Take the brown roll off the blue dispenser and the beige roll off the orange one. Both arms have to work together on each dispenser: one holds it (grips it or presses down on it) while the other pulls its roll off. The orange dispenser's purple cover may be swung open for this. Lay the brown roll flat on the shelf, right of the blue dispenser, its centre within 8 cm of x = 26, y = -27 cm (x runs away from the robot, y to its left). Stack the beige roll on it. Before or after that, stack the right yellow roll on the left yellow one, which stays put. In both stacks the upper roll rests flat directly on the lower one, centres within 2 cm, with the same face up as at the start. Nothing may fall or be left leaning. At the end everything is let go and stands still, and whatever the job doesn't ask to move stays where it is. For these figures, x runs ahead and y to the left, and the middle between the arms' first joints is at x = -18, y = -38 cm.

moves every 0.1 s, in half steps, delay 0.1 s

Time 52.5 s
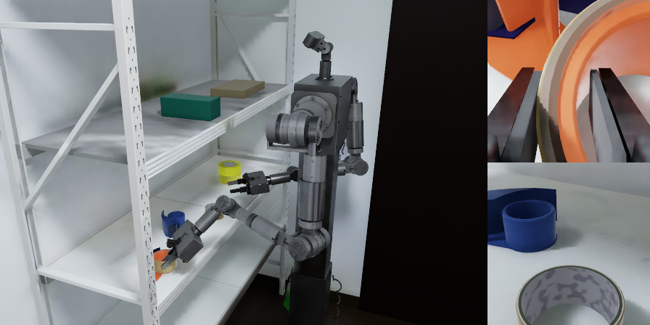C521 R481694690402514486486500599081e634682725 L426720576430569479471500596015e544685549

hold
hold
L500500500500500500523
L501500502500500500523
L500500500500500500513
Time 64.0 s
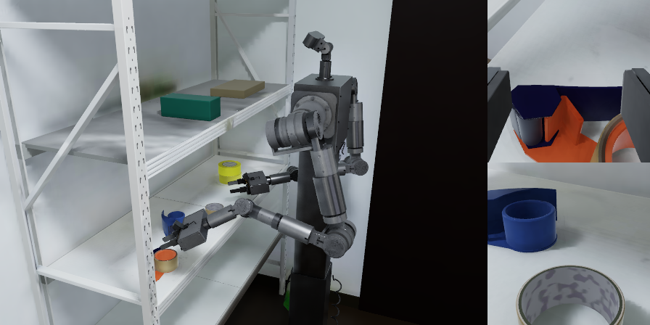C521 R481694690402514486486500599081e634682725 L428694570412547503501495600038e570678543

hold
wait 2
L499502503e502498499
L495512509501506502500e504496494
L491522515500514504500e506492487
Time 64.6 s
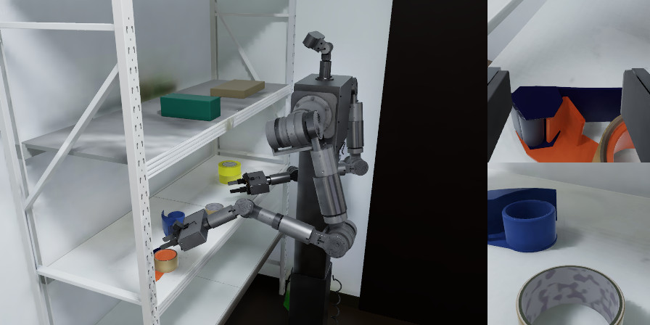C521 R481694690402514486486500599081e634682725 L428694570411546504502494600038e571677542

L493534514498520505500e507488480
L494542511498522505500e507486474
L493544505499522507500e505484470
L497544497500522511500e505482465
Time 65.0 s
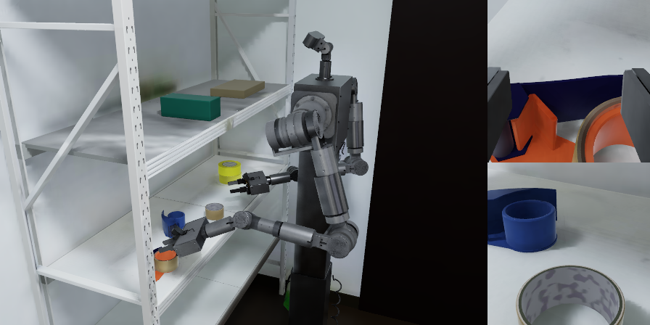C521 R481694690402514486486500599081e634682725 L426701574411542518517495598038e572675538

L500540485501518513500e507480465
L504534473501516513500e507480465
L506526461502512514500e505480465
L506516450502508516500e504480468
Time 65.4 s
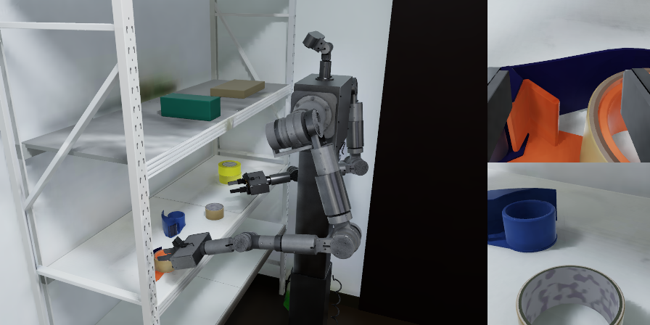C521 R481694690402514486486500599081e634682725 L426707572410532531531496595038e573672532

L508514449499506513500e504482473
L507508452500502511500e503484475
L506502461502500510500e501488482
L505500474500500506500e502492488
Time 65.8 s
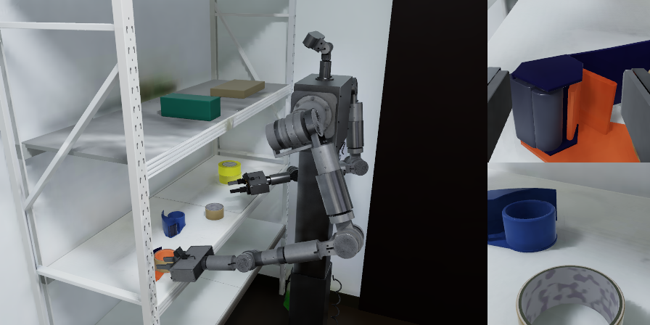C521 R481694690402514486486500599081e634682725 L427709561408521534535498594038e574668526

L502502488e500496496
hold
hold
hold
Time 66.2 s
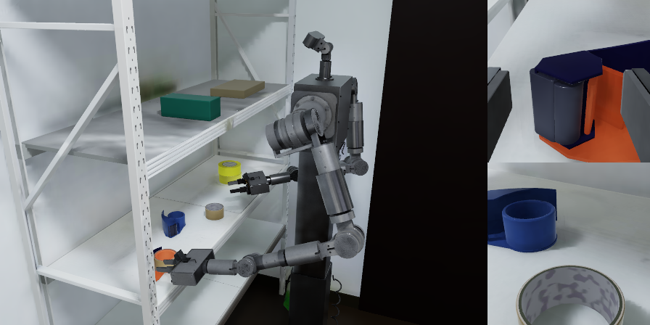C521 R481694690402514486486500599081e634682725 L428709560408520534534499594038e574668525

hold
R498502501 L494510502500500500513
R496502500 L488520503500500500513
R495502498 L484524504500500500505
R493502499 L484524504
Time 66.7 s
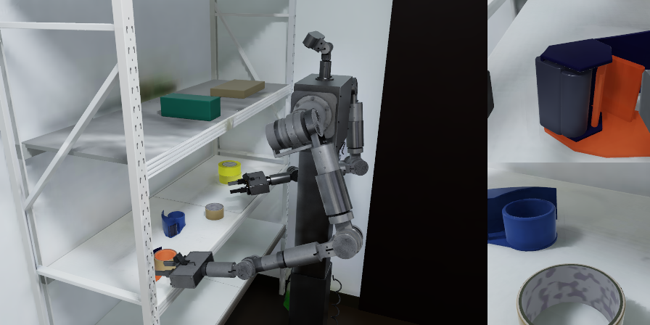C521 R481695690402514486486500599081e633682725 L426713559408521534534499594051e572669526

R494502500 L488518503
R496502500 L486514503
R496502500 L485514506
R496502500 L483514507500502500500
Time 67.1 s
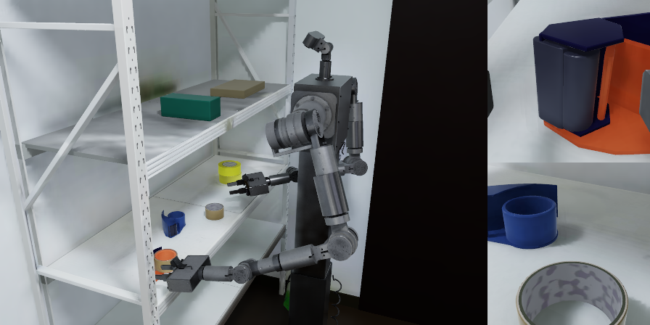C521 R480695690402514486486500599081e633682724 L423716560408521534534499594051e569671527

R496500500 L484514504
R496500500 L486512503
R496500500 L487510505
R496500500 L491506504
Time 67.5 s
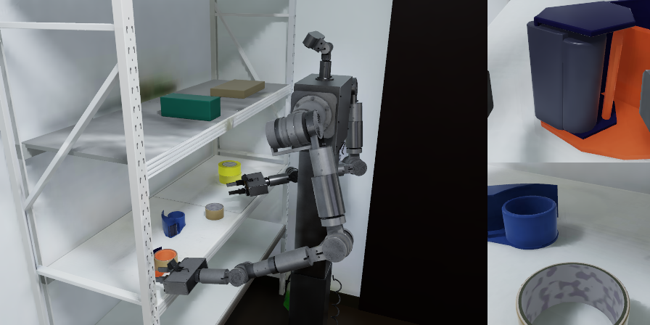C521 R480696689402514486486500599081e632682724 L421719561408521534535499594051e565672528

R496500500 L491504504
L491504504
R497502499 L489504504
L489504504
